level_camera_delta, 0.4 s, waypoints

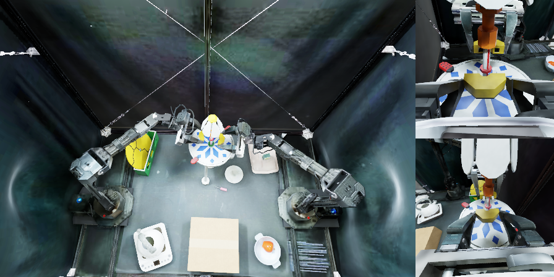R 67 945 446, -94 29 16, 17 1 98, 54. L -17 949 469, 92 36 -18, -18 -3 -98, 54. Camera 1250, 1 90 43, 100 -1 0

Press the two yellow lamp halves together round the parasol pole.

R499498504499501501459 L504490495501502497459
